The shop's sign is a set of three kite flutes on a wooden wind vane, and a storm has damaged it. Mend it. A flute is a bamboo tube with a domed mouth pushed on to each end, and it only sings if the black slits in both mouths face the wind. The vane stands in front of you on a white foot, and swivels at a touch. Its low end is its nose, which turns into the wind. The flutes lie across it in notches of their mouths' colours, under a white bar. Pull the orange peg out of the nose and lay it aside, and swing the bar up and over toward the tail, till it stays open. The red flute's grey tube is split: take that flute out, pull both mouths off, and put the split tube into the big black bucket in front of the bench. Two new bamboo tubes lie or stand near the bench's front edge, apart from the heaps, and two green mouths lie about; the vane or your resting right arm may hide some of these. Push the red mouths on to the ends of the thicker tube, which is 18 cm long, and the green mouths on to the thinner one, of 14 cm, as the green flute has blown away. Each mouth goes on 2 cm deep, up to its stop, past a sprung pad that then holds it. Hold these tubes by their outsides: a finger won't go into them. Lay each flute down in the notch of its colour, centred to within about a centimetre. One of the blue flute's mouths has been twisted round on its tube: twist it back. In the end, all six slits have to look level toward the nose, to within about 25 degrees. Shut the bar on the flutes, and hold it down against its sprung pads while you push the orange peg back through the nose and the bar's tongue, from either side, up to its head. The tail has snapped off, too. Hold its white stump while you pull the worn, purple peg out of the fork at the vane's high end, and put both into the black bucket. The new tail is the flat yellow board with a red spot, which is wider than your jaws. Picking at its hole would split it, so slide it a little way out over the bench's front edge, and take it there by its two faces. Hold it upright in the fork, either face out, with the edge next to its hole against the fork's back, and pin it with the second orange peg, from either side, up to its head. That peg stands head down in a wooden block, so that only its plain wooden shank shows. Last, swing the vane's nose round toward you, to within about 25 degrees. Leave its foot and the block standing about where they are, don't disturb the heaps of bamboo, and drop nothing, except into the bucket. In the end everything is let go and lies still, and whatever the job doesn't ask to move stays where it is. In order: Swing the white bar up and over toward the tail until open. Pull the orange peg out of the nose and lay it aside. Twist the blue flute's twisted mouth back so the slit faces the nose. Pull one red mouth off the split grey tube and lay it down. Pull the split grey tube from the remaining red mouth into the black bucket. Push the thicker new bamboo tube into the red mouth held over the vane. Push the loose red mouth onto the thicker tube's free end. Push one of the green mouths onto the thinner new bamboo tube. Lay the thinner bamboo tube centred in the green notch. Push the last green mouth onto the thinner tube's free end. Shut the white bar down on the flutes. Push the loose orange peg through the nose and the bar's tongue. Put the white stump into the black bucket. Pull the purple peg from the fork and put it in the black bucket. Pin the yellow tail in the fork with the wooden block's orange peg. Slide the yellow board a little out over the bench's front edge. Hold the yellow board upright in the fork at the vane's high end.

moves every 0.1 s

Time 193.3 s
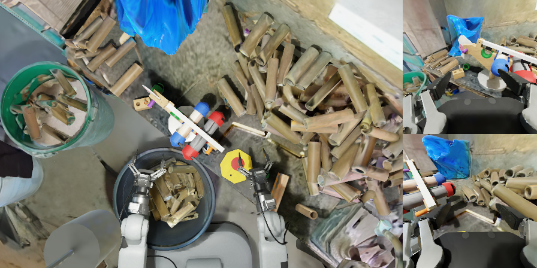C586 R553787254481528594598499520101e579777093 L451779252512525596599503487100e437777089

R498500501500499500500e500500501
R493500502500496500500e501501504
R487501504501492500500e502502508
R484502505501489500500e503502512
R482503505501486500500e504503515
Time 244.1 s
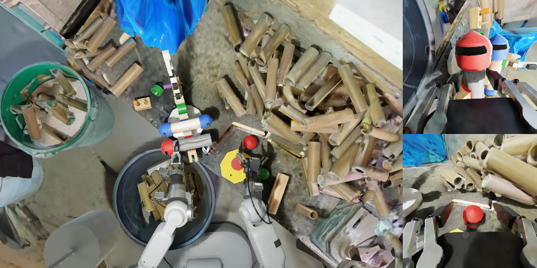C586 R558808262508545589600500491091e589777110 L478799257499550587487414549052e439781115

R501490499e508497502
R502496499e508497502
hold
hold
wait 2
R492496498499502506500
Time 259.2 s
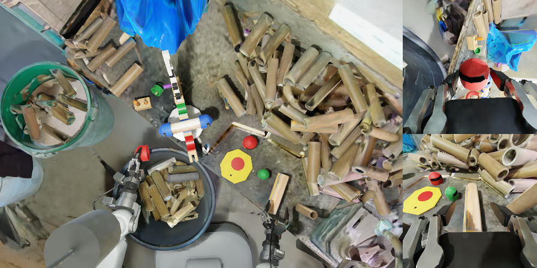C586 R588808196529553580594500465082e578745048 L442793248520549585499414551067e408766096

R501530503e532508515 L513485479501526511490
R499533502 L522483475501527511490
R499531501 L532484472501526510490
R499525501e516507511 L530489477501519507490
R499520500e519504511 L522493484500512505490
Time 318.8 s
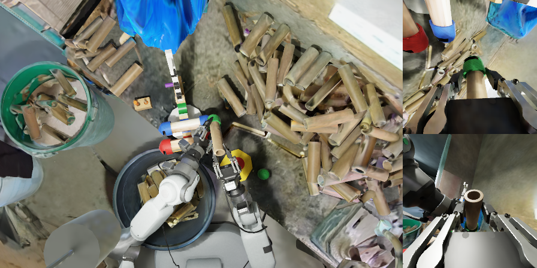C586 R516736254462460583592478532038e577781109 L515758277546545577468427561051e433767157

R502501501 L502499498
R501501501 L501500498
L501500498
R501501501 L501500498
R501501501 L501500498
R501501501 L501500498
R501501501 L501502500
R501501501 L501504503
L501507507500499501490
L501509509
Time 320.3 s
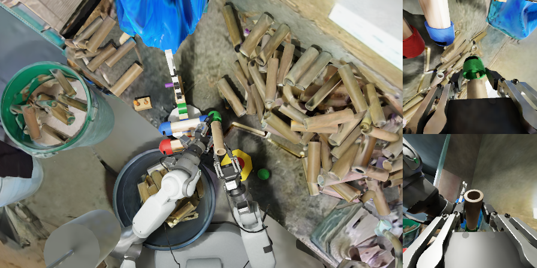C586 R517736255462460584592479531038e577781109 L515762281545545577469427561051e435767157

hold
L502497500501503494490
L505494499503506487490
L502497499503507484490
L502498497503508484490
L497499497502504491490
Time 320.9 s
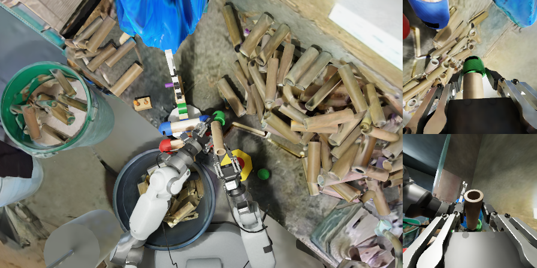C586 R517736255462460584592479532038e577781109 L519757280562528573460431560051e436771151

L493501496
L494500495500499502490
L493500496500499503490
L494501496499500508490
L495501496498500512490
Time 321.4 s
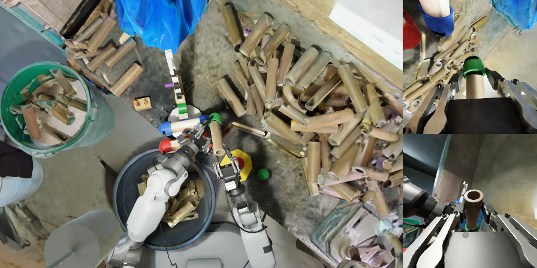C586 R516736255462460583592478532038e577781109 L516759279561532573463430561051e434771150

L498495497498498512490
L500494497498495511490
L502494496498493508490
L503494496498493505490
L504495497499497502490
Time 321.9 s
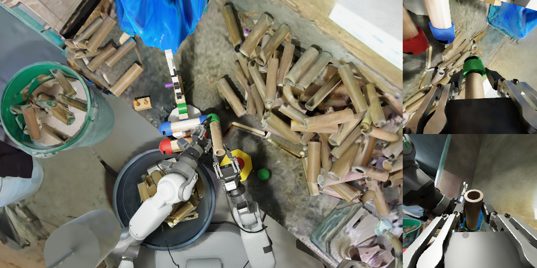C586 R516736255462460583592478532038e577781109 L514758278546545577468428562051e433767157

L504496497
L504497497
L504497498
L503498498
L503498497
L503498498
L503498498
L503498498
L503498498
L503500501
L503502503
R499502501 L502505507500500500490
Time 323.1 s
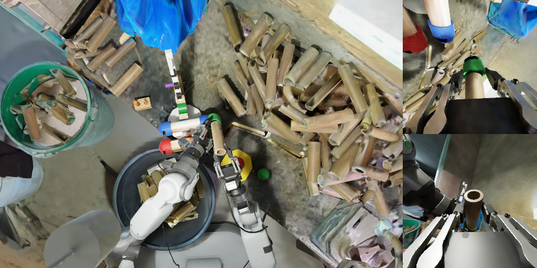C586 R517736255462460584593479531038e577781109 L515758278546545576469428562051e433766158

L501508510
L499508510500498501490
R499497499 L498509508
R499497499 L498506505
R499497499 L497504503
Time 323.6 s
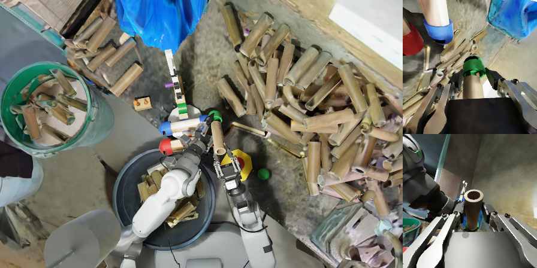C586 R517737255462461584592478532038e577781109 L516760281545545577468428561051e435766159

R500497499 L497502502
R500498499 L497502502
L498502502
L498501501
hold
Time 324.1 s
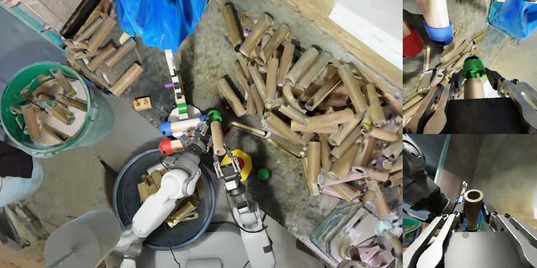C586 R517736255462460584592478532038e577781109 L515761282545546577468427561051e435767158

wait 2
L503500498502504493490
L506499496503507486490
L503503494502507484490
L503502494503507484490
L499501494502504491490
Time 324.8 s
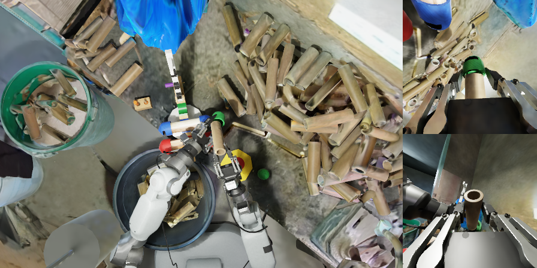C586 R517736255462460584592478532038e577781109 L519759280562528573460431561051e435771150

L494503494
L495499495499500504490
L494499496499499508490
L497497497499499511490
L500496496498499513490
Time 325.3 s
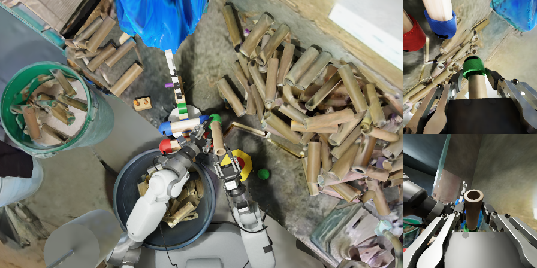C586 R517736255462460584592478532038e577781109 L516760278558536573466429562051e433770151

L501494497497494511490
L502494498497490508490
L507495495498494504490
L508495494499498502490
L504497497
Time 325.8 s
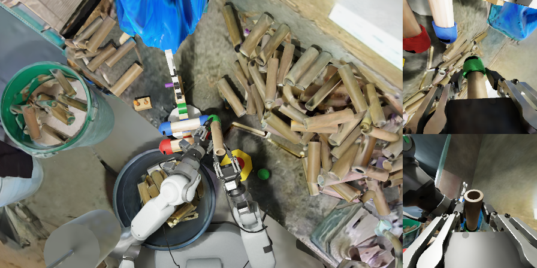C586 R516736255462460583592478532038e577781109 L515759277544547577468428562051e434766158

L504497497
L504497498
L504497498
L504497498
L504498498
L504498498
L503498498
L503499500
L503501502
L503500504
L501500505
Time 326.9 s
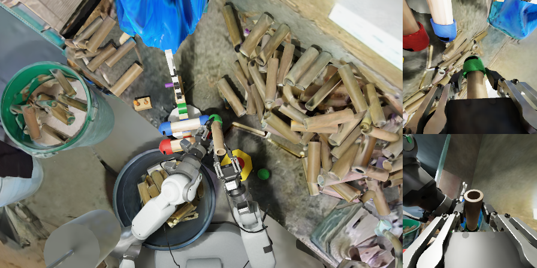C586 R517735255462460584592478531038e577781109 L516758277545547576468428562051e434766159

L499500504
L498502503e504502498
L498501502e504503498
L497501502
L497501502
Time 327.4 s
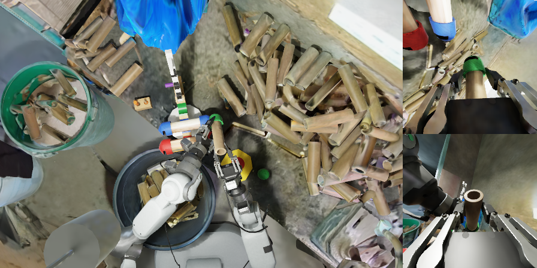C586 R517736255462460584593478531038e577781109 L516758278545547576469428562051e435766159

L497501502
L497501502
L497501502
L498501501
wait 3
L500498498
L501496495
L502493492
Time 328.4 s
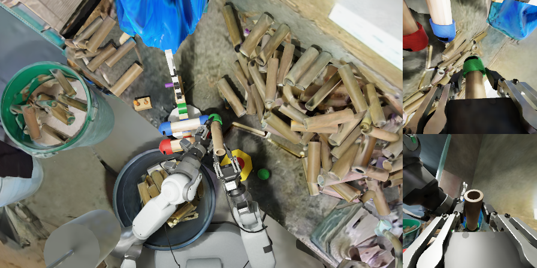C586 R516736255462460583592478532038e577781109 L516758277544547577468428562051e435767159

L504492489
L504492490
R502501501 L504492490e505504497
R502501501 L505494492e506504497
R502501501 L505497495
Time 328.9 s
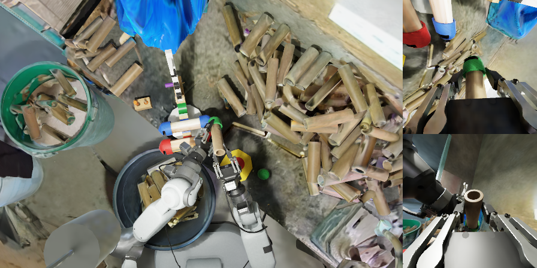C586 R516735254462460583592478532038e578780109 L516755275543547577468428562051e436767158

R501501501 L504499497
L504499497
L504499497
L504499497
L504499497
L503499497
L502499498
L502500499
Re519496507 L501501499
Re524495509 L500502499
L500501500500500500514
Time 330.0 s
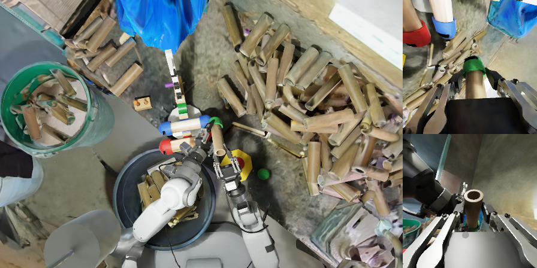C586 R516735254462460583592479532038e583779111 L516755274544546577468428562051e436767158

L500501500500500500514e504503497
L500501500500500500512e504503497
R499498499 L499502499500500500505
R499497499 L499503500
R499497499 L499503500
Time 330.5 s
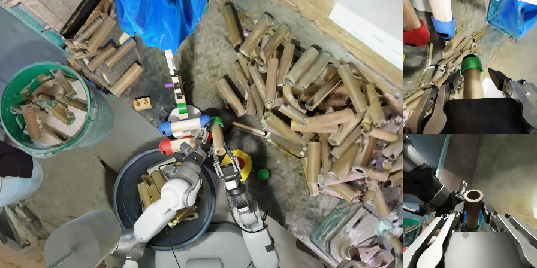C586 R517737255462461584592478532038e583779111 L516754274545546577468428561064e437768157

R500498499 L499502500
R500500498500499502490 L498503498499501500500
R501501498500498503490 L498503497499502500500
R501506496498495505490e516495502 L495504494499503500500
R502510495497493507490e520494502 L494505491499505501500
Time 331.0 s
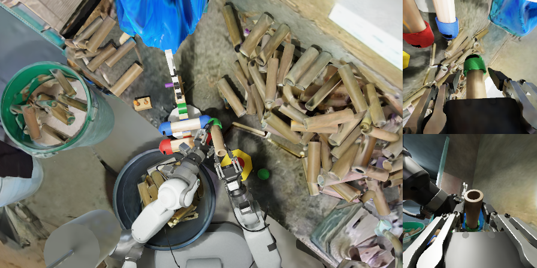C586 R517737254461459582592485536038e586778111 L516756272548547574471429564064e435768156

R502511495497492507490 L492506489499506501500
R501511495496491508490 L492506489499506500500
R503512495496491508490 L493506489499506500500
R503512494497491508490 L493506488498506500500
R504513495496492508490 L493505488498506500500
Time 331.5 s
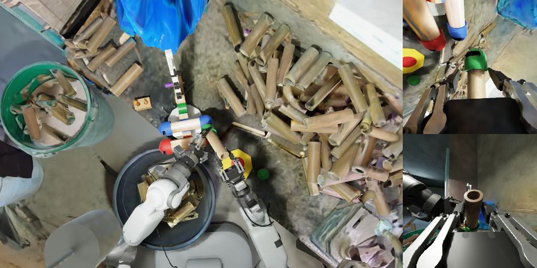C586 R518740251455457578586500550038e592776112 L513759266555549567479430568064e429768152

R503513496496492508490 L493505489498506500500
R503513495496491508490 L495505489498506500500
R503514495496491508490 L495505489497505500500
R503512496497492508490e497501499 L495505489497505500500
R501513496497492508490e493503498 L495505489497506499500
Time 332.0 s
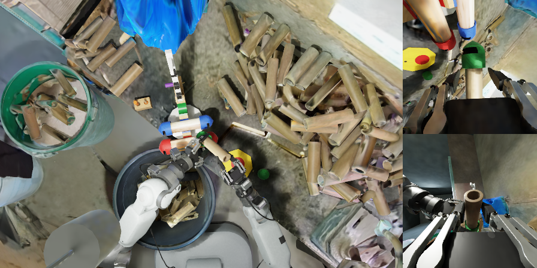C586 R519746248449455573576517563038e595775112 L511762260562552558486434574064e425768150

R504513497496492509490 L496506489497505499500
R505514497496492509490 L495507490497505499500e503504494
R503514497496491508490 L497506489496505499500e505505495
R502514497496491508490e492503501 L497505490496504498500
R501513497496492508490e489504500 L499504491497505498500
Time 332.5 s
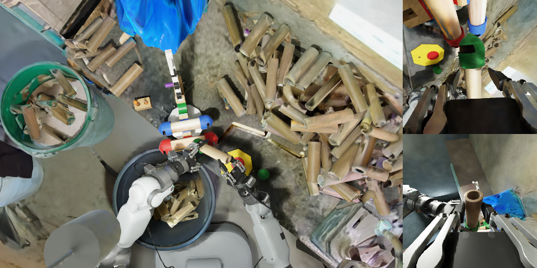C586 R521752245445450567559534573038e593776113 L510765253570554547493439579064e424769148

R503512498497493508490 L498506491496504498500
R503511498497495505490 L497505495497502499500
R502508500498497503490 L497503497498502500500e506503498
R500503499 L499502498e506503499
R500502501
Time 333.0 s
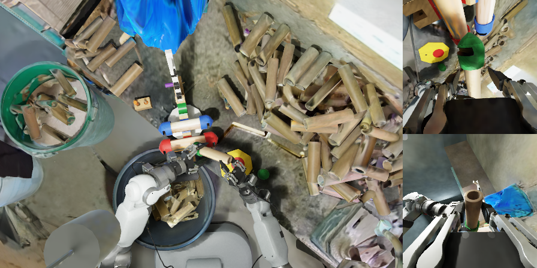C586 R522755245444449565551540576038e592777113 L510766251572555542496442582064e425769147

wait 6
L499501500
L498502500500499499500
L497502500500498499488
L497503499499498500488
L498501499499499500491
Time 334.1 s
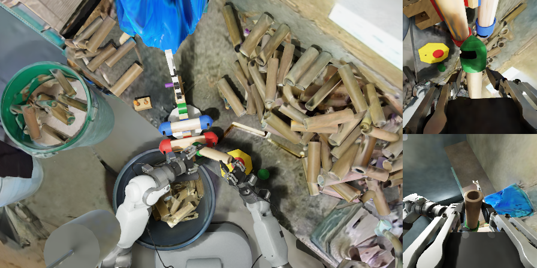C586 R522755245444448565551541576038e592777113 L509768251572554544493443582054e425770145

hold
L499500499500500500460
L499500499500500500460
L500500499500500500460
L500499500500500500467
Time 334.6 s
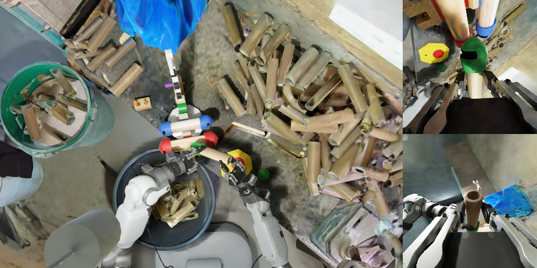C586 R522755245444448565551541576038e592777113 L509768251572554544493443582034e425770145

L500500500500500500467
L500500500500500500467
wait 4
R500501500500500500523
R500501500500500500523
R500500500500500500521
R500501500500500500507
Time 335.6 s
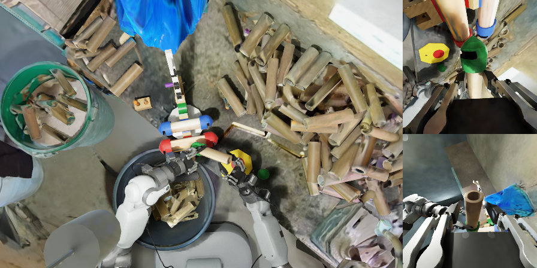C586 R522755245444448565551541576059e592777113 L509768251572554544493443582034e425770145

hold
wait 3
R503503496
R507506492
R513513485
R517517480
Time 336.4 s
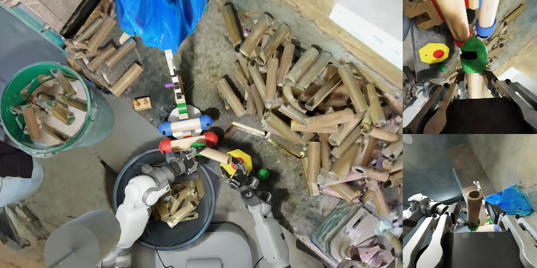C586 R525757240444447564550540577060e593776110 L509768251572554544493443582034e425770145

R514517484499500500516
R510512489499500500516
R506505495499500499512e495501491 L499499500502500500490
R503502498e493502494 L498499500504500501490
R502499500 L494499500512497503490
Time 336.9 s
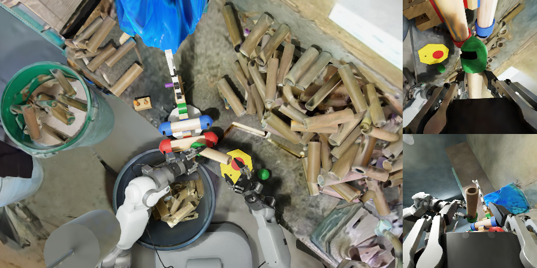C586 R528761237444449565551541576076e593776106 L508767252570553547493439579034e425771142

L491497501520495504490
L490498496525494507490e496514450
L489498496530492509490e497512443
L490497494530491510490
L490500492529491511490
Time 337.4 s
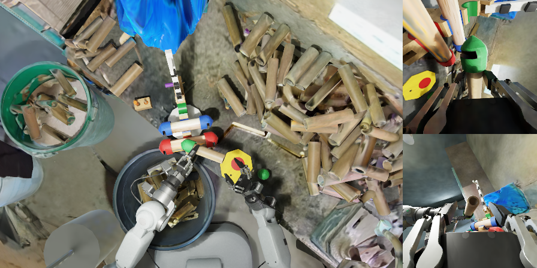C586 R529761237444449565551541576076e592776105 L500765254552530580497407537034e423775119

L491498493528489513490
Re494502498 L491501494526487514490
Re494502498 L493500494524487514490
L493503495521487514490
L496504497515490510490e514504487
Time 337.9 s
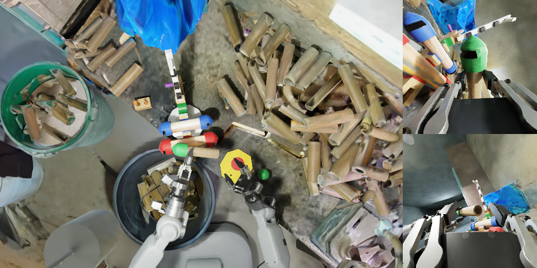C586 R528761237444449565550541576076e591776105 L493762253528502596518402496034e425776105

L498504498509493506490e512504493
L498502499504497503490
L501501499
hold
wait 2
R499502500e498501498
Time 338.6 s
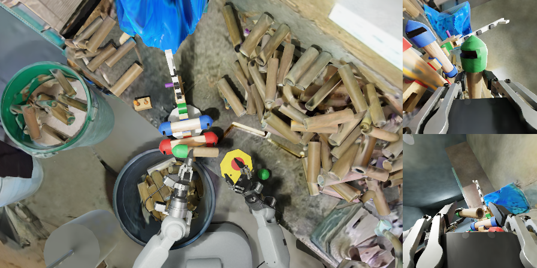C586 R529761237444449565551541576076e591776105 L493763252522496597524403490034e428777103

R497506502496501499500e497500494
R495513504492502498500e497499488
R494518503489503496500e496498483
R493525503485504494500e494497478
R495530501483505492500e493496473
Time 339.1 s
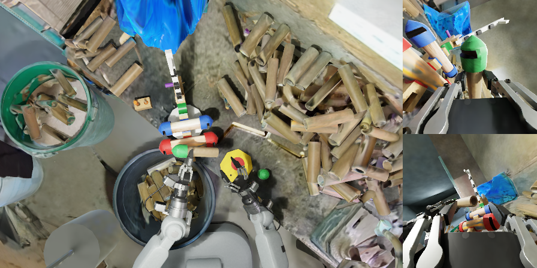C586 R525772239444468576558550564076e589775097 L493763252522496597524404490034e427777103

R499534499482507490500e492494471
R506538497481510488500e492493469
R514541493481511485500e491491467
R523541488481513483500e490489467
R536538485482515481500e491487467
